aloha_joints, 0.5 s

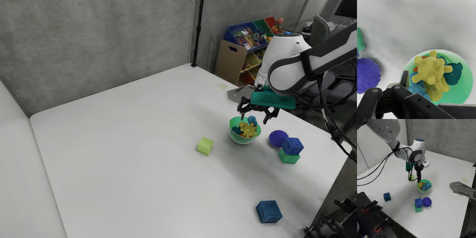R joints -10 31 10 -114 -8 143 47, 602 -6 170, -2 0 -100, 67 74 -1, 88. Camera 281 543 655, 65 -38 -67, -47 -88 4
[-0.174, 0.545, 0.166, -1.991, -0.140, 2.499, 0.825, 1.00]

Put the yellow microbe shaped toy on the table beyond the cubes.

[-0.170, 0.614, 0.149, -1.932, -0.160, 2.524, 0.824, 1.00]
